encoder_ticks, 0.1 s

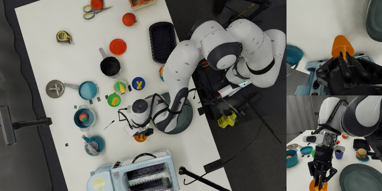R joints -34 48 44 -114 -13 160 -60, 636 168 86, 15 44 -89, -93 36 3, 18. Camera 586 53 1369, -3 -8 -100, -95 32 0
1658,2592,2549,753,1902,3874,1364,18

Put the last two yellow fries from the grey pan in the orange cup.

1671,2615,2534,764,1887,3898,1350,0
